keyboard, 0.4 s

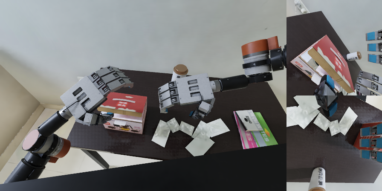R 173 518 321, 19 96 23, 85 -4 -52, 86, tips -100 -49 145, -128 -153 145, -100 -168 142, -74 -188 139. L -126 465 324, 17 87 47, 31 -50 81, 117, tips -103 43 145, -142 182 139, -112 198 138, -79 208 137. Base. Head -8 52. Camera 692, 0 79 61, 100 0 0

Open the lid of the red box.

R> z2 L> a15 f32 w10 e1 x1
